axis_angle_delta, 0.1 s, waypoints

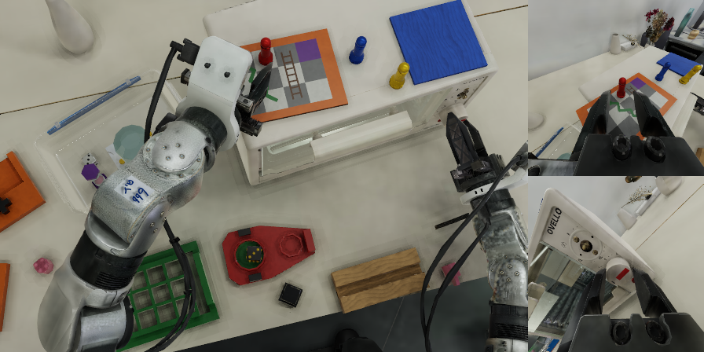R 353 -291 77, 100 6 -2, 2 -63 -78, 33. L 422 -33 232, 71 -59 -40, -64 -77 1, 28. Camera 142 16 819, 25 -5 -97, -21 -98 0

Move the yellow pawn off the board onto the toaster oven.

right position: 0.0 -0.1 0.0; rotation: -0.33 -0.82 0.47 0.6; gripper: 0.0
left position: 0.0 0.0 0.0; rotation: 0.05 0.93 0.37 0.1; gripper: 2.9
